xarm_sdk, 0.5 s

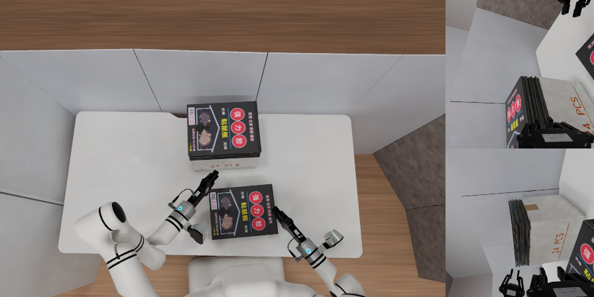R 266 -121 209, 78 62 -9, -11 -1 -99, 26. L 384 87 269, 75 -58 -31, -32 8 -94, 19. Camera 184 62 1372, 26 0 -97, -2 -100 0
right.set_servo_cartesian([266.3, -120.5, 208.9, -95.3, 3.5, -51.8])
right.set_gripper_position(351)
left.set_servo_cartesian([384.0, 87.0, 269.3, -107.9, -7.5, -125.2])
left.set_gripper_position(267)

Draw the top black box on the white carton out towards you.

right.set_servo_cartesian([334.8, -113.2, 243.0, -92.1, 1.5, -52.3])
right.set_gripper_position(358)
left.set_servo_cartesian([529.0, 74.9, 301.0, -121.7, -4.0, -114.5])
left.set_gripper_position(280)
